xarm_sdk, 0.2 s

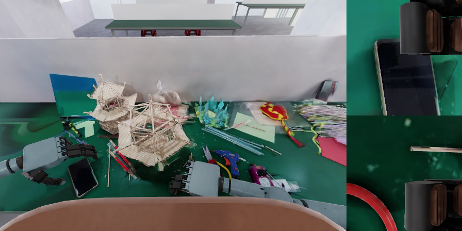R 225 -64 17, -9 -7 -99, -68 -72 11, 73, tips -75 -65 114, -94 -151 119, -69 -161 116, -14 -82 62, 5 -92 54. L 312 390 64, -3 1 -100, 81 -58 -3, 118, tips -79 56 118, -106 188 105, -81 201 100, -12 82 61, 8 91 52. Base. Camera 57 -2 600, 72 -1 -70, -1 -100 0
right.set_servo_cartesian([224.9, -64.0, 17.3, 173.6, 0.9, -43.5])
right.set_gripper_position(427)
right.move_thumb(-75.1, -65.0, 114.5)
right.move_index(-93.6, -151.3, 118.7)
right.move_middle(-69.0, -161.1, 115.9)
right.move_ring(-14.1, -81.7, 62.1)
right.move_little(5.5, -92.3, 53.8)
left.set_servo_cartesian([312.3, 390.4, 64.4, -178.3, 0.4, 54.6])
left.set_gripper_position(685)
left.move_thumb(-79.2, 56.1, 118.0)
left.move_index(-105.7, 188.1, 104.9)
left.move_middle(-81.4, 201.2, 100.3)
left.move_ring(-12.1, 82.3, 60.6)
left.move_little(8.4, 91.2, 52.1)
base.move(0.0, 0.0, 0.0)

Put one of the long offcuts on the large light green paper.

right.set_servo_cartesian([225.7, -68.9, 18.1, 173.0, 0.4, -42.7])
right.set_gripper_position(424)
right.move_thumb(-75.1, -65.1, 114.4)
right.move_index(-93.6, -151.2, 118.7)
right.move_middle(-68.9, -160.9, 115.9)
right.move_ring(-14.1, -81.5, 61.7)
right.move_little(5.4, -92.3, 53.7)
left.set_servo_cartesian([312.3, 390.3, 64.5, -178.3, 0.3, 54.6])
left.set_gripper_position(697)
left.move_thumb(-79.1, 56.4, 117.9)
left.move_index(-105.2, 187.2, 105.4)
left.move_middle(-81.0, 200.4, 100.8)
left.move_ring(-12.1, 82.5, 61.1)
left.move_little(8.4, 91.4, 52.7)
